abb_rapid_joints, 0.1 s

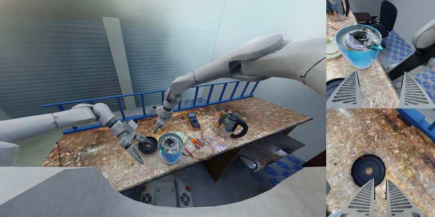R joints 20 -14 -125 -88 102 -40 5, 273 80 136, 13 32 -94, 93 -36 0, 29. L joints 47 79 57 -114 -36 11 -69, 90 125 155, -22 -68 -70, -98 17 14, 118. Base. Camera -221 26 656, 84 0 -54, 0 -100 0
T_ROB_R: MoveAbsJ [20.2,-14.3,-124.6,-87.8,101.9,-40.3,5.2], vmax, fine, tool0;
T_ROB_R: g_MoveTo 29.1;
T_ROB_L: MoveAbsJ [47.4,79.3,56.9,-113.7,-35.7,11.0,-68.6], vmax, fine, tool0;
T_ROB_L: g_MoveTo 118.3;
Set_base [0.0,0.0,0.0];

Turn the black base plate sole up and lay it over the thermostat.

T_ROB_R: MoveAbsJ [18.6,-11.7,-125.0,-84.0,100.0,-40.1,7.5], vmax, fine, tool0;
T_ROB_R: g_MoveTo 29.8;
T_ROB_L: MoveAbsJ [47.4,79.3,57.1,-113.8,-35.6,11.0,-69.0], vmax, fine, tool0;
T_ROB_L: g_MoveTo 119.7;
